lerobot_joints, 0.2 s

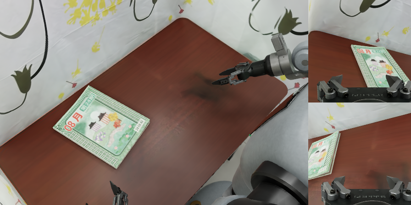R joints -113 56 51 130 54 -41 -13, 335 -229 133, 67 46 -58, 23 -87 -43, 82. L joints 131 -74 -67 -132 -49 24 22, 302 317 164, 85 -25 -46, -9 -93 35, 87. Camera 58 346 953, 37 -36 -85, -70 -72 0
{"right_j1.pos": -113.2, "right_j2.pos": 56.2, "right_j3.pos": 51.1, "right_j4.pos": 129.9, "right_j5.pos": 54.0, "right_j6.pos": -41.2, "right_j7.pos": -13.0, "right_grip.pos": 80, "left_j1.pos": 131.2, "left_j2.pos": -74.4, "left_j3.pos": -66.9, "left_j4.pos": -132.2, "left_j5.pos": -48.7, "left_j6.pos": 24.3, "left_j7.pos": 21.9, "left_grip.pos": 85}

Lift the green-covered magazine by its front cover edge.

{"right_j1.pos": -108.4, "right_j2.pos": 53.8, "right_j3.pos": 44.6, "right_j4.pos": 126.5, "right_j5.pos": 61.8, "right_j6.pos": -40.8, "right_j7.pos": -9.3, "right_grip.pos": 72, "left_j1.pos": 131.7, "left_j2.pos": -75.5, "left_j3.pos": -64.1, "left_j4.pos": -130.8, "left_j5.pos": -53.7, "left_j6.pos": 22.2, "left_j7.pos": 20.7, "left_grip.pos": 80}
